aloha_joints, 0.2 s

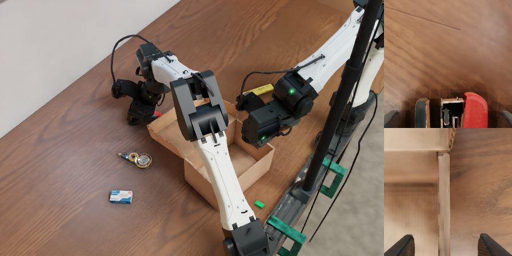R joints 69 88 52 -49 29 77, 172 -35 83, 48 -10 -87, -18 -98 1, 41. L joints -30 146 120 -50 -24 -56, 511 61 15, 40 26 -88, 52 -85 -2, 63. Camera -117 601 956, 38 -50 -78, -80 -61 0
[-0.525, 2.542, 2.091, -0.869, -0.424, -0.975, 0.69, 1.206, 1.535, 0.909, -0.847, 0.499, 1.344, 0.45]

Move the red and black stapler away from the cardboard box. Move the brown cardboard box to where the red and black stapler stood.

[-0.525, 2.542, 2.090, -0.868, -0.424, -0.975, 0.25, 1.206, 1.535, 0.909, -0.847, 0.499, 1.344, 0.00]
